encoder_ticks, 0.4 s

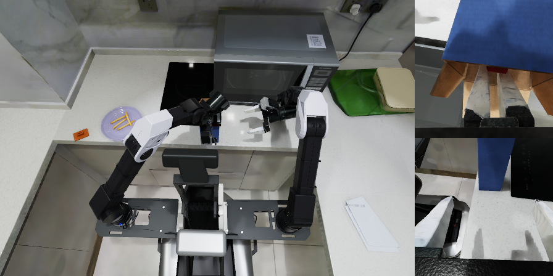R joints -1 137 -94 60 69 -102, 369 -173 128, -6 94 -35, 100 6 0, 97. L joints -50 133 -114 43 16 133, 373 -11 135, 54 -11 -83, 2 99 -12, 12. Camera -147 -36 888, 49 3 -87, 4 -100 -2
2036,3603,977,2729,2836,883,97,1484,3556,756,2534,2235,3558,12

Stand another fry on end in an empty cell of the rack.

2036,3603,977,2729,2836,883,98,1483,3566,504,2783,2244,3517,11
